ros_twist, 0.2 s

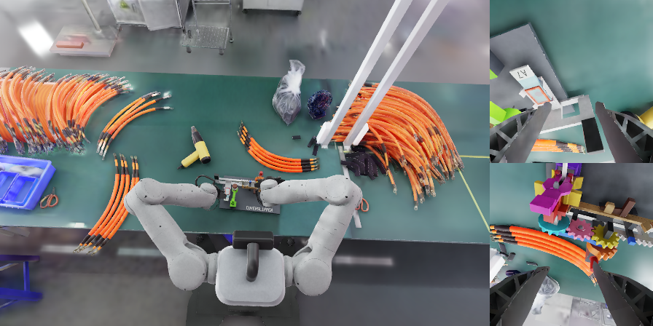R 479 -100 173, 63 -8 -77, -9 98 -17, 59. L 446 182 85, 50 -9 -86, 34 94 10, 58. Camera -104 26 1395, 48 0 -88, 3 -100 1

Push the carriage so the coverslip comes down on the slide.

right_twist: {linear: {x: 0.000, y: 0.000, z: 0.000}, angular: {x: 0.00, y: 0.00, z: 0.00}}
right_gripper: {position: 0.059}
left_twist: {linear: {x: -0.186, y: -0.126, z: -0.038}, angular: {x: -0.40, y: -0.16, z: -0.51}}
left_gripper: {position: 0.059}
